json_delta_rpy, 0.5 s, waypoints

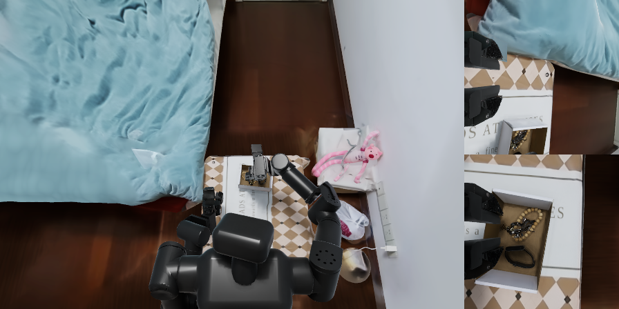R 466 -64 112, 12 5 -99, 8 -100 -4, 23. L 364 143 152, 69 3 -72, 7 -100 3, 25. Camera 5 27 1445, 41 2 -91, 2 -100 -1

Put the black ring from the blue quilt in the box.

{"right": {"position": {"x": -18.8, "y": -50.5, "z": 40.0}, "rotation": {"roll": 0.0, "pitch": -0.4, "yaw": -0.2}, "grip": 0.29}, "left": {"position": {"x": 60.5, "y": -18.5, "z": -10.0}, "rotation": {"roll": -1.3, "pitch": 5.9, "yaw": 6.9}, "grip": 0.30}}
